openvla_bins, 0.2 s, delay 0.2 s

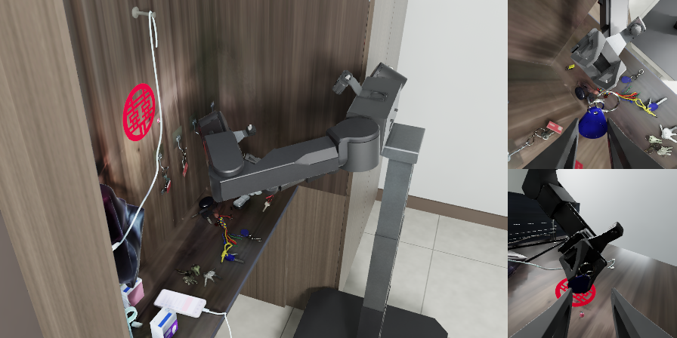R -25 -29 1848, -21 -39 -89, 44 -85 27, 39. L -73 -49 1793, 20 39 90, 38 81 -43, 29. Camera 1355, 0 -83 -56

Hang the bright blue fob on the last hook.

128 128 128 128 128 128 99 128 128 129 128 128 129 0
